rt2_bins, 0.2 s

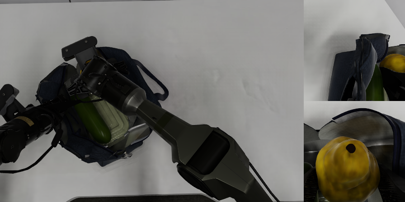R 408 110 100, 41 15 -90, 46 -89 6, 65. L 315 189 134, 60 -26 -76, 42 -70 57, 11. Camera 11 -22 940, 37 0 -93, -1 -100 0

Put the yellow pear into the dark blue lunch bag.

0 131 131 126 128 128 128 191 128 128 128 128 128 128 255
